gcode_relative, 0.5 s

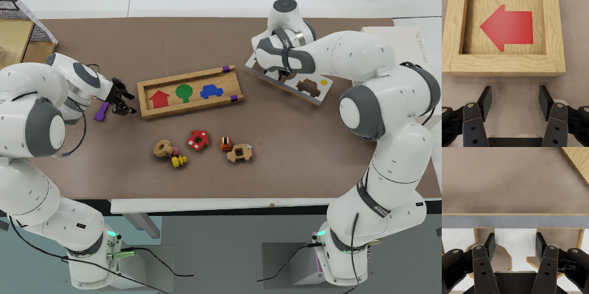R 578 -218 61, 0 -4 -100, 53 84 -3, 56. L 476 310 24, 9 -52 -85, -98 -20 2, 60. Camera -241 -13 1200, 42 0 -91, -1 -100 0

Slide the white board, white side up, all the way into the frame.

T1 G91 G1 X-0.1 Y0.1 Z0.1 A-0.2 B0.6 C18.9 S16.3
T2 G91 G1 X1.0 Y-7.3 Z0.1 A0.0 B0.0 C0.0 S59.7
